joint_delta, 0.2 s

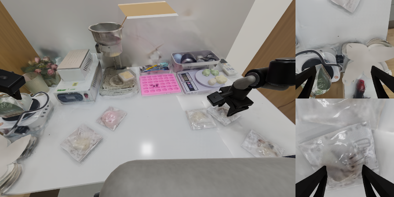R joints -74 81 -83 -122 -4 18 -64, 381 -275 22, -1 -1 -100, 98 22 -1, 53. L joints -98 112 -84 -112 4 -10 -87, 269 436 183, -1 0 -100, -100 3 1, 88. Torso joints 440. Base. Camera 67 59 427, 69 -1 -72, -2 -100 0

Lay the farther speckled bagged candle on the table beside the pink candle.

R462509512470522507456494 L500500500500500500500501 B500500500
